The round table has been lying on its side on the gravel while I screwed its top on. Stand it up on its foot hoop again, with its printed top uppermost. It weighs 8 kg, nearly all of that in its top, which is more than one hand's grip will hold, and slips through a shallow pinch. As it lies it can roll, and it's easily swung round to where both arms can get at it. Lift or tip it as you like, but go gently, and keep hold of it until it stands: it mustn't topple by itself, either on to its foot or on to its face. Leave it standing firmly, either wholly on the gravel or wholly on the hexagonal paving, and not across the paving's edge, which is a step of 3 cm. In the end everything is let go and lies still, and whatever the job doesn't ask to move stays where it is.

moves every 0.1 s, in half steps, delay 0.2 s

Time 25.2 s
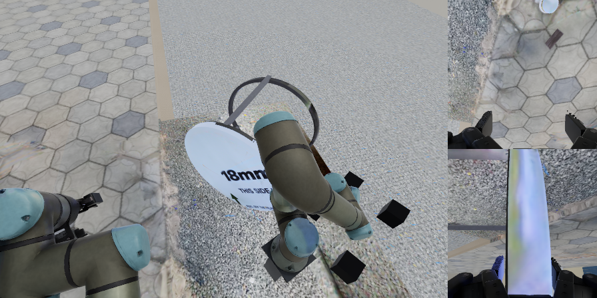C551 R564735386424549543450499413069 L397652318472588539416498446088

R520484491489494472514
R517474492484494466500
R510478495487496475500
R504490498494498491500
hold
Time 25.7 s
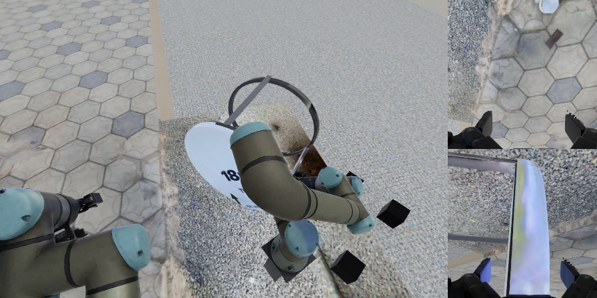C551 R567731384433566534455501411085 L397652318472588539416498446088

hold
hold
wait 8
R507490497496494500500
R513480491493488500500
R517456496483484494500
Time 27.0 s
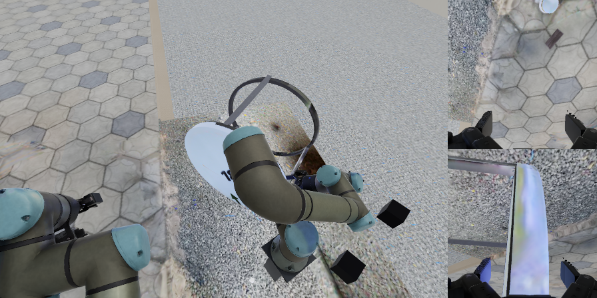C551 R567731384433566534456501410085 L397652318472588539416498446088

R514440504474486488500
R502422520469492478500
R491420530471496475500
R473418540478502472500
R465418544483506470500
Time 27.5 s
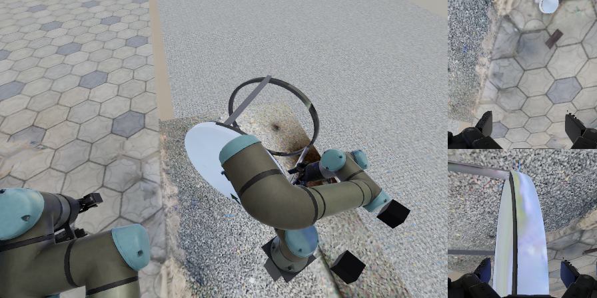C551 R568715387440579513463487408085 L397652318472588539416498446088

R451422545489510472500
R445424546494510475500
R436430542498510480500
R431432542503510481500
R444454529503508488500
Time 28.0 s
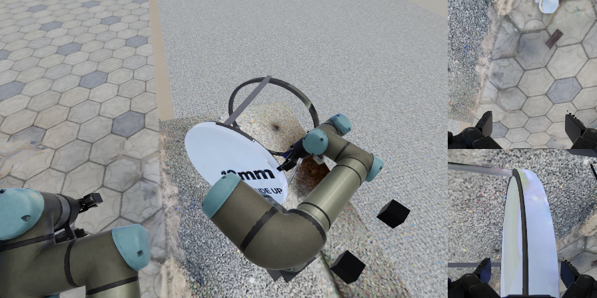C551 R558700396456589511455488412085 L397652318472588539416498446088

R461472520504506493500
R475484513
R474482512504504498500
R474482512504504498500
R474484512505504496500
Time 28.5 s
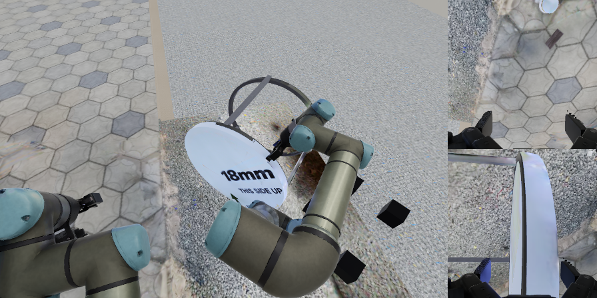C551 R548692401462591515450493414085 L397652318472588539416498446088

R477488509
R477490509503502499495
R476494508503502499495
R473494509503502499495
R476496508
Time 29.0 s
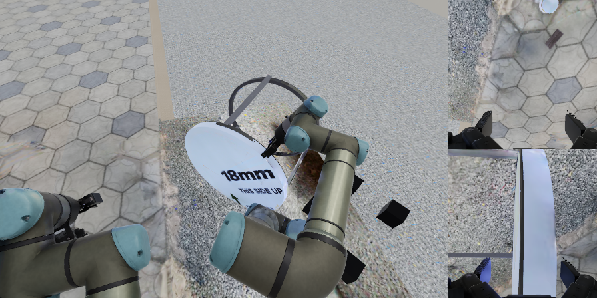C551 R544690404464591518448496415080 L397652318472588539416498446088

R480498506502502501500
R481498507
R482496505503502499500
R482498505
R485498505
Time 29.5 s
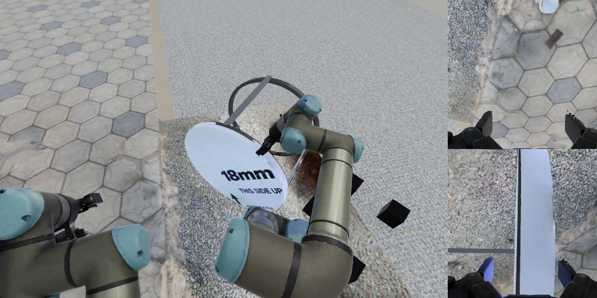C551 R539689405464591520447497415080 L397652318472588539416498446088

R488498504502502501500
R491498504
R491500504502502501488
R490506501500500500488
R492508502500500500488
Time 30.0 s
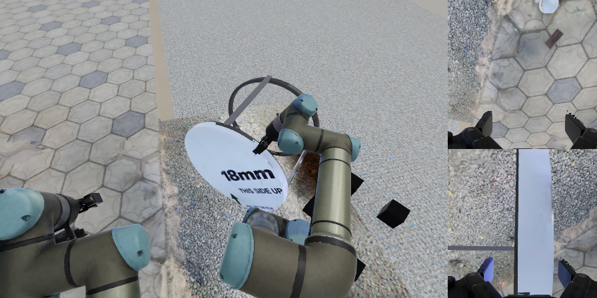C551 R536688406464591521446498416079 L397652318472588539416498446088

R493508500
R493506500
R493506500
R494506501
R494506501
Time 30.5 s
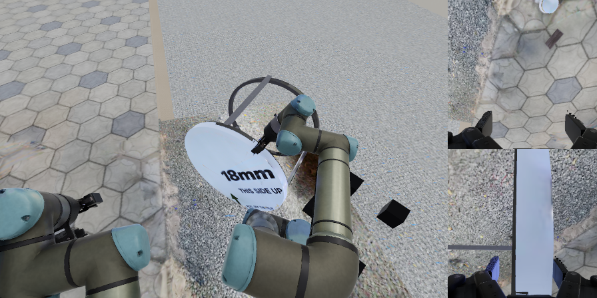C551 R535689407464591521446498416067 L397652318472588539416498446088

R494504501
R494504501
R494506501
R496506500
R494506498
